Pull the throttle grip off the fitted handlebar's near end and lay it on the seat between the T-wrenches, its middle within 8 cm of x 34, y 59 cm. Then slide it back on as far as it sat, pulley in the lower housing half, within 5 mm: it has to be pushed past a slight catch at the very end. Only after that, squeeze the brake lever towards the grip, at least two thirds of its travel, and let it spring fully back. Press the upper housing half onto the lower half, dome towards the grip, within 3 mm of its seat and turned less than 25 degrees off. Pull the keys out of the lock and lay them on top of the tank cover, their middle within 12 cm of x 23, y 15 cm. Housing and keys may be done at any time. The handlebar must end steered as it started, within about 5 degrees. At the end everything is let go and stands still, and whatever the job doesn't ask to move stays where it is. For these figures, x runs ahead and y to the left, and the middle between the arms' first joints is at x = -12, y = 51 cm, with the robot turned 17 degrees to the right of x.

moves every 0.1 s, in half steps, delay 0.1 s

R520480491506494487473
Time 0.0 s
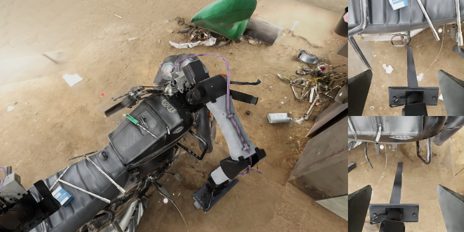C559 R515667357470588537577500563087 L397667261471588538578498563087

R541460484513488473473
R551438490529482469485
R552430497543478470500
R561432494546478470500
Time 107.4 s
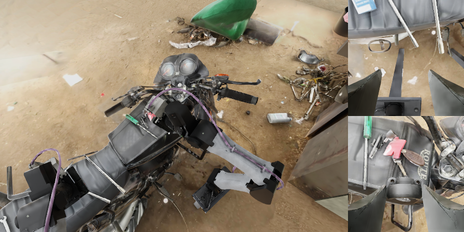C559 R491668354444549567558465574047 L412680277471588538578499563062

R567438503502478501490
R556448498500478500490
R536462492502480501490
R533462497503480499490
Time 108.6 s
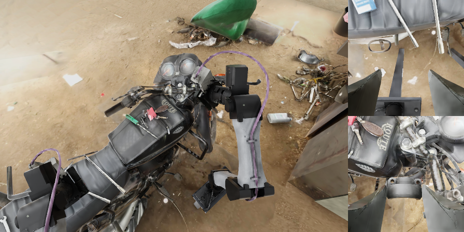C559 R527650366443555562553467578047 L412680277471588538578499563062

R540472512506482499490
R554466523507484497490
R533476519507482497490
R528484520507482500490
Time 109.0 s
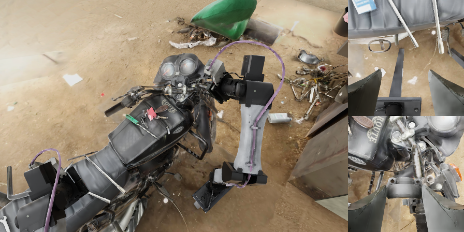C559 R537646370443556560551468580047 L412680277471588538578499563062

R526490515504484500490
R529494514503488502490
R522496514502488501490
R512496508503488502490
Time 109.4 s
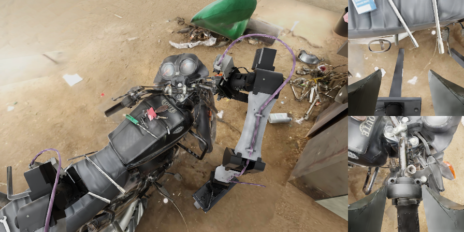C559 R544645374441557557548468582047 L412680277471588538578499563062

R504500505502490504490
R498506499500492504490
R496510495497492505490
R498512496496494507490
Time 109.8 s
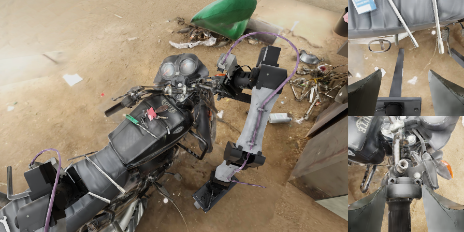C559 R547646376440557556546468583047 L412680277471588538578499563062

R498514499496494507490
R497516498493494507490
R495516497493494507490
R493512496494496506490
